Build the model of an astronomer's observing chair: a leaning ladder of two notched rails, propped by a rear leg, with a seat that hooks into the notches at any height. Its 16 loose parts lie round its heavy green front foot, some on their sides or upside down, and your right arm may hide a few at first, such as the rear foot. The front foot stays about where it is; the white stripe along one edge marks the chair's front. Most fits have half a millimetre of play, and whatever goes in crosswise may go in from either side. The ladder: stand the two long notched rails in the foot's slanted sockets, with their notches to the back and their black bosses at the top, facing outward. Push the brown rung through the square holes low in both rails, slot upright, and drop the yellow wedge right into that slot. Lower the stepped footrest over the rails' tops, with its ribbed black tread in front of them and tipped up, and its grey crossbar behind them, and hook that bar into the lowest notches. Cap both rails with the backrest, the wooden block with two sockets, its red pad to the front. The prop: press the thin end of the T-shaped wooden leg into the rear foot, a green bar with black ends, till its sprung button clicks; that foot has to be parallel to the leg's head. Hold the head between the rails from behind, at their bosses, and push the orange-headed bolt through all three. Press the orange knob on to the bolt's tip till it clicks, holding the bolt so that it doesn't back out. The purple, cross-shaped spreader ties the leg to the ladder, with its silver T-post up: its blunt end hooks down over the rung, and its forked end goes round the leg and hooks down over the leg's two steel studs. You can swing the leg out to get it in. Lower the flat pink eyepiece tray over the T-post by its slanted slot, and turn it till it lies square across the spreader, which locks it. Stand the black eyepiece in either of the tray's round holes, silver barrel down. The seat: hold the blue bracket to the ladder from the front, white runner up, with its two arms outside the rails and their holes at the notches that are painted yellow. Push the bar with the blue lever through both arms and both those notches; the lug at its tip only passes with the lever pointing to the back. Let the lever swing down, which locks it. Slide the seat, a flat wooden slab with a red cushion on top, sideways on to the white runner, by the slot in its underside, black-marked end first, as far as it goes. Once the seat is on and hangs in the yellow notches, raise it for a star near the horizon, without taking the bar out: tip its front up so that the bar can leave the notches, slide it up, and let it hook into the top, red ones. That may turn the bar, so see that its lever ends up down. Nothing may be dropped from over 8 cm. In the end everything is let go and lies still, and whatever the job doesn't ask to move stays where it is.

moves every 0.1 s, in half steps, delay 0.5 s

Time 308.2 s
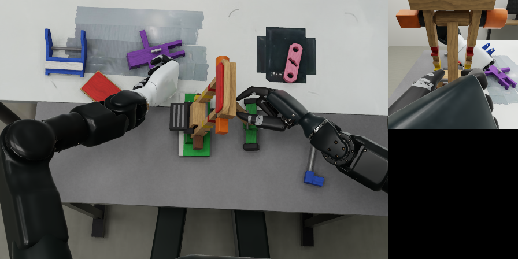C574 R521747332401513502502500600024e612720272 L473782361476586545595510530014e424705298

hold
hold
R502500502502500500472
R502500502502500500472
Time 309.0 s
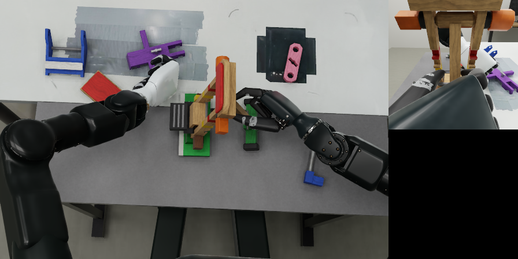C574 R518747331401512501501500600020e610721273 L473782361476586545595510530014e424705298

R508496500499500488491
R514492499499500474491
R520488501500500470491
R520486499500498470491
R518486499499498472491
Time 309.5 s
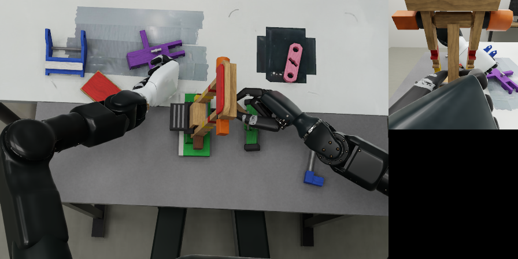C574 R518747331401512501501500600015e610721273 L473782361476586545595510530014e424705298

R516486499499498476491
R512488499501500482491
R512488499501500482491e501444514
R512488497499498480491e497434516
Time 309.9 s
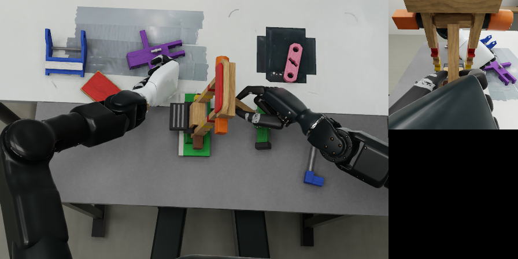C574 R520746332404527501501500600015e612714274 L473782361476586545595510530014e424705298

R514488501501498478491
R508490502501500488491
R502494498
hold
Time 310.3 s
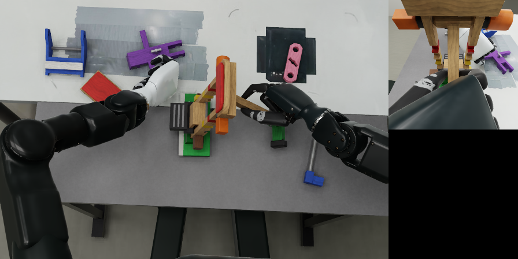C574 R523744332409542501501501600015e613706276 L473782361476586545595510530014e424705298

hold
hold
L489466487
L479434475500500498492
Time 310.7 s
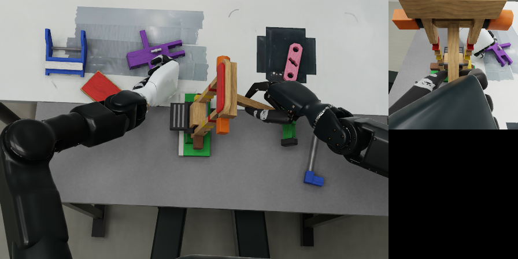C574 R525743332414551500501500600015e613698278 L473782361476586545595510530014e424705298

L446420455502502492492
L419420442501504490492
L396440419499510488492e359462417
L397454407499514486492e358476397
L408476385497522486492
